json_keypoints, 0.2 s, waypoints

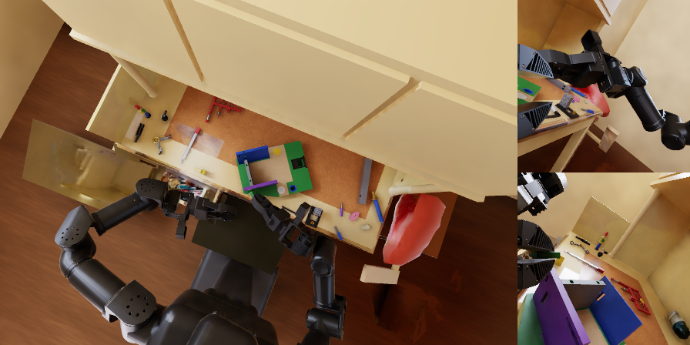R 423 58 151, 34 91 -25, 48 -40 -78, 9. L 336 115 146, 22 -97 -6, -51 -6 -86, 29. Camera 413 46 1126, 11 4 -99, 38 -93 0
{"right": {"points": [382.5, -50.5, 180.9, 416.1, 64.0, 161.8, 429.9, 52.6, 139.4]}, "left": {"points": [309.7, 232.0, 153.1, 323.3, 113.6, 124.8, 348.5, 116.6, 166.9]}}

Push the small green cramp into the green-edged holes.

{"right": {"points": [391.4, -39.0, 188.1, 429.0, 72.3, 161.4, 439.1, 63.5, 146.6]}, "left": {"points": [308.8, 237.6, 146.9, 322.8, 119.0, 119.3, 350.7, 123.2, 160.2]}}
